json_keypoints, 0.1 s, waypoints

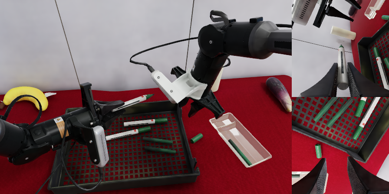R 385 -123 141, 15 14 -98, 84 51 20, 29. L 376 54 171, 53 -83 -16, -37 -5 -93, 13. Camera -16 6 570, 73 -4 -69, -8 -100 -3
{"right": {"points": [367.3, -139.7, 258.4, 364.4, -135.4, 136.0, 405.8, -110.2, 145.9]}, "left": {"points": [311.9, 153.3, 190.6, 369.6, 52.6, 156.0, 381.6, 54.4, 186.3]}}

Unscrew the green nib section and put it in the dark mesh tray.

{"right": {"points": [372.2, -96.4, 292.9, 371.6, -86.8, 170.7, 413.0, -61.6, 182.7]}, "left": {"points": [311.6, 153.2, 190.6, 372.0, 53.0, 161.9, 379.3, 54.1, 180.4]}}
